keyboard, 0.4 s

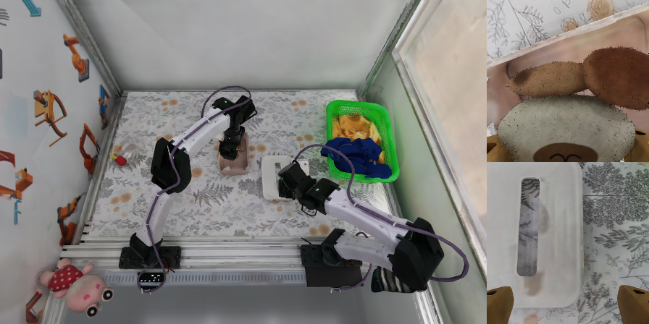R 185 854 387, 0 83 56, 100 -1 1, 71. L -36 855 544, 0 100 9, 27 -9 96, 66. Camera 952, 0 87 49, 100 -1 0

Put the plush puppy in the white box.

R> x1 L> f32 k2 j1 x41
